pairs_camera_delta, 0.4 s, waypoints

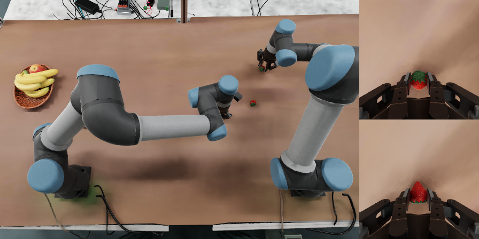R 465 -293 1188, 2 37 93, 64 71 -30, 29. L 195 -28 1085, 2 38 93, 67 68 -29, 26. Camera 1033, -2 -37 -93

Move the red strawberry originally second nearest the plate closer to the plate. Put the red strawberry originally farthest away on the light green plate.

R: position x=-3 y=-7 z=-22 rotation rx=-0.5 ry=-0.1 rz=+0.0 grip=-29 | L: position x=-6 y=-12 z=-29 rotation rx=+0.4 ry=+0.0 rz=+0.0 grip=-26
